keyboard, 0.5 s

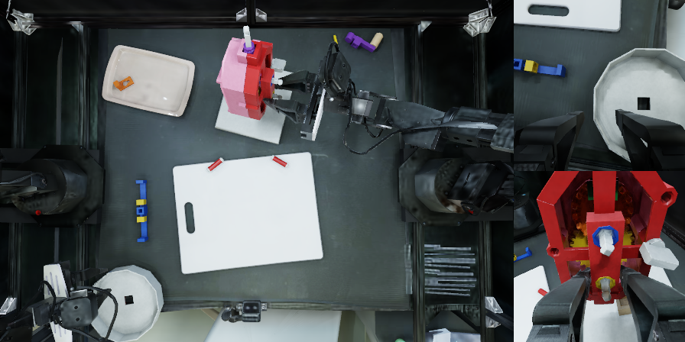R 33 525 171, -94 23 25, 30 18 94, 28. L -341 618 -231, 40 92 6, 17 -1 -99, 36. Camera 701, 1 100 3, 100 -1 0

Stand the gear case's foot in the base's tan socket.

R> d2 f6 w16 i8 q1 j2 x28
